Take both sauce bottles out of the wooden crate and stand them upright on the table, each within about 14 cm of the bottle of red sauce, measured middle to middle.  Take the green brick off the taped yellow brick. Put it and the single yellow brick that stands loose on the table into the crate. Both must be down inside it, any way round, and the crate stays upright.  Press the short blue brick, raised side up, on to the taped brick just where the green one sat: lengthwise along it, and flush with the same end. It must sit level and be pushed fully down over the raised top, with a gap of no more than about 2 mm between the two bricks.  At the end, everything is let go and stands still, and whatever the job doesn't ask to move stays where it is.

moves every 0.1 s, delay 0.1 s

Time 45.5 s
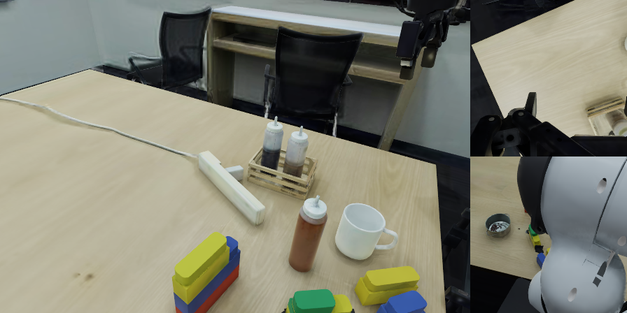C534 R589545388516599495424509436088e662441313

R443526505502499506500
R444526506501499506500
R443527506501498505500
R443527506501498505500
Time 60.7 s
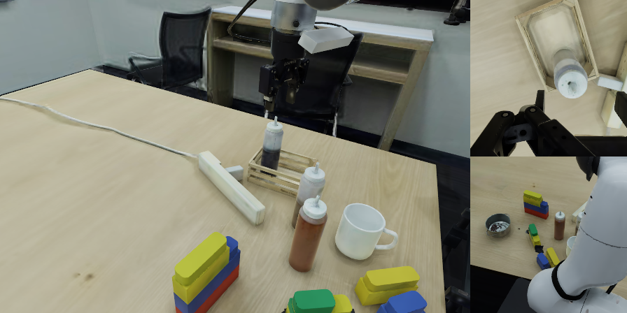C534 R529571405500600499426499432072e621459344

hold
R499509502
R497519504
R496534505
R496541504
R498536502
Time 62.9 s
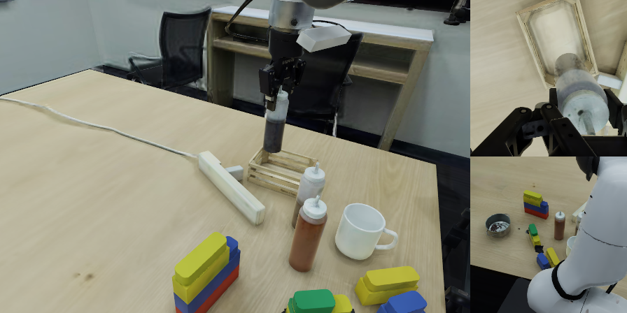C534 R528570405500600499429500430049e621459343

R491492451500486500490
R489494436501484500490
R490497437501483500490
R490504439500482500490
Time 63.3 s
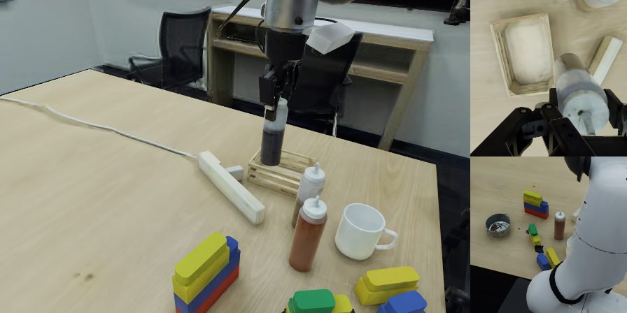C534 R524568383501600499446500416049e623455336

R490505439500482500490
R490508440500483501490
R490511440501483501490
R491519449500484500490
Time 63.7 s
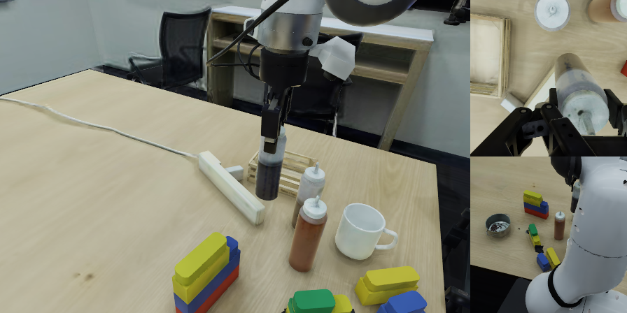C534 R520571357501600499470499405049e623453330

R492524457500486500490
R494532477500491500490
R497535490501495501490
R499527500
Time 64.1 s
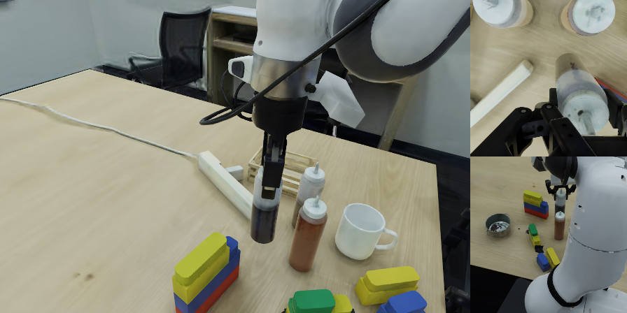C534 R518582341501600499487499401049e619455328

R499518501
R499506500
hold
hold
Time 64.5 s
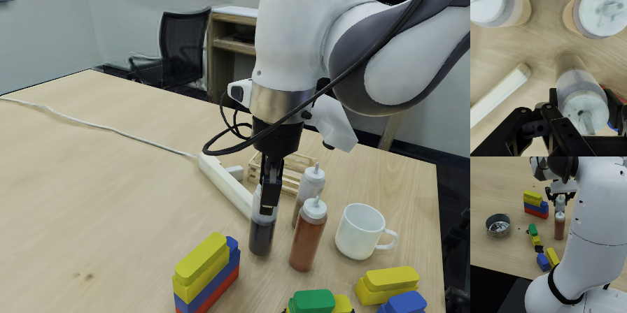C534 R518589341500600499488500401049e616458330

R499498501
hold
hold
hold
hold
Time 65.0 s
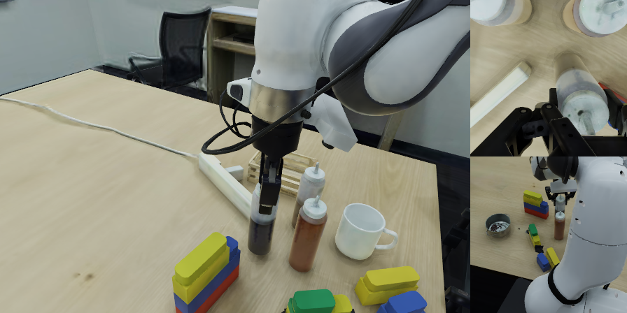C534 R517589342500600500488500401049e616458330

R501503500
R501506500
R500509500
R498509500
R498508500
R499507500
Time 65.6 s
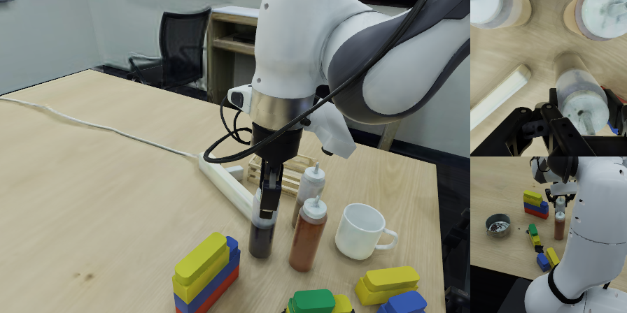C534 R518592341501600500488500401049e615459330

R499504501
R499502501
hold
hold
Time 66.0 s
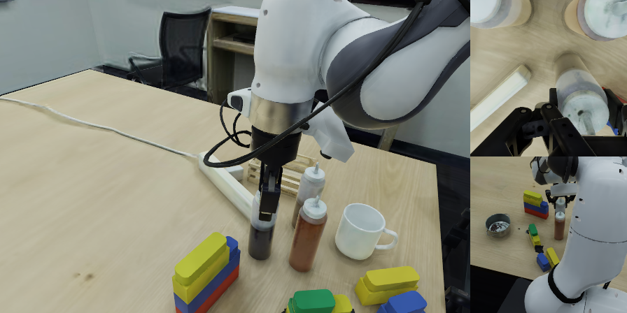C534 R518593342500600500488500401049e614459330

hold
R499500500500500500523
R499500500500500500523
R499500499500500500523
R501500499500500500516
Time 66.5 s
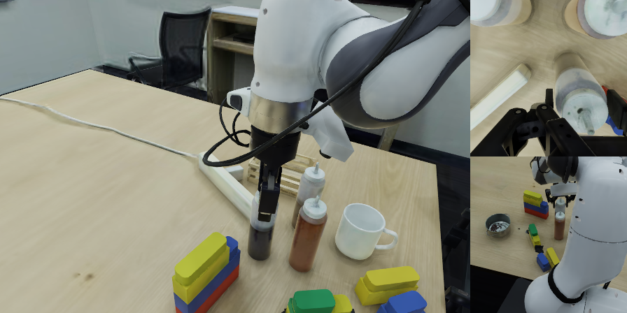C534 R517593342500600500488500401061e614459330

R501501500500500500507
hold
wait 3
R500489500
R500478500
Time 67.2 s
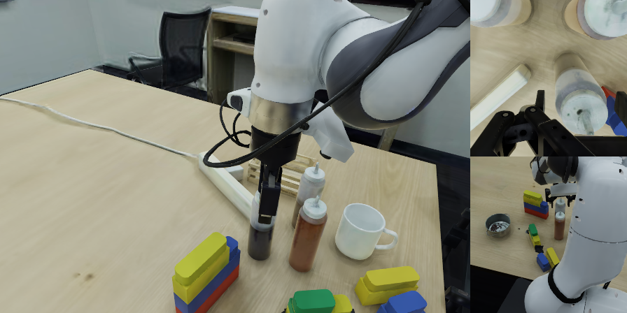C534 R517593342500600500488500401072e615459330

R501459499
R502450497499499499500
R506458489499497499500
R510473482499496499500
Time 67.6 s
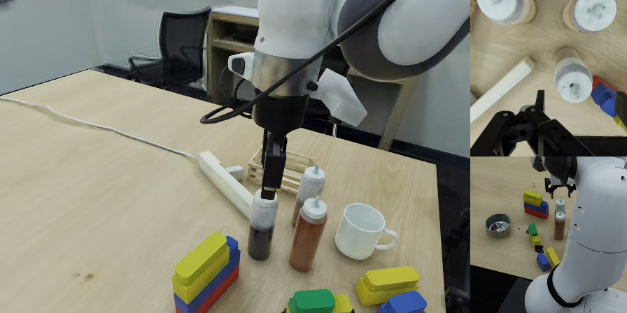C534 R518576341500600501489500401072e621453327

R517492464499495500487
R523498453499493500487
R527506445500492500491
R528513446500493500500
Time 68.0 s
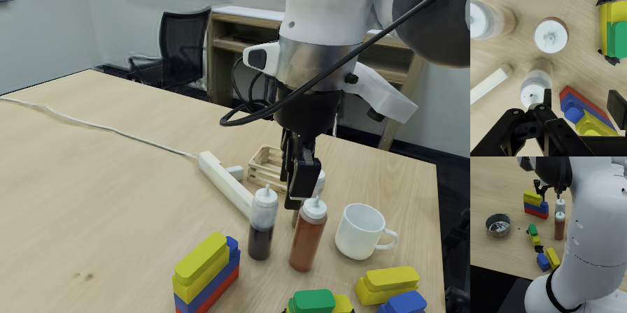C534 R525572326501600500498500400059e628449321

R522527456500494501500
R518535464499494501500
R510540480500494500500
R504541488500495500500
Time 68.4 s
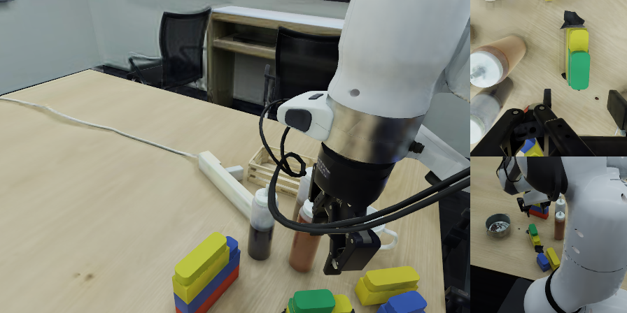C534 R534584308501600500508500400060e629448317

R500530496
R500520499
R500506501
hold
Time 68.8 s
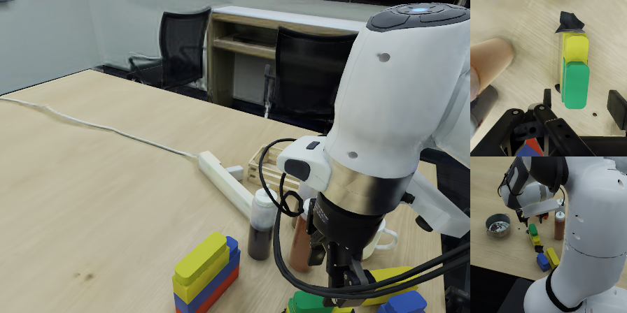C534 R535595306501600500511500401060e622452319

hold
hold
R498509499500499500500
R497518498
